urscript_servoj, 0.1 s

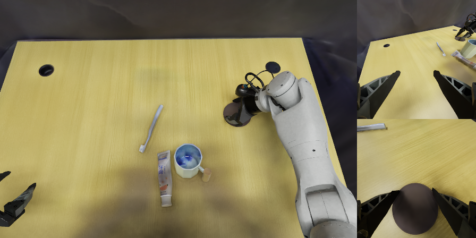R joints -58 -66 73 -63 -26 28 71, 536 -189 12, 26 42 -87, 85 -52 0, 82. L joints 124 -79 -153 -121 1 28 -81, 258 406 176, 76 -30 -58, -39 -92 -3, 82. Camera 107 7 818, 44 -1 -90, -2 -100 0
servoj([-1.0129, -1.1518, 1.2660, -1.0966, -0.4622, 0.4954, 1.2353]) # right
rq_move(0) # right
servoj([2.1609, -1.3800, -2.6735, -2.1133, 0.0093, 0.4867, -1.4173]) # left
rq_move(0) # left

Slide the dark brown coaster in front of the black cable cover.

servoj([-1.0088, -1.1326, 1.2753, -1.0814, -0.4539, 0.4725, 1.2468]) # right
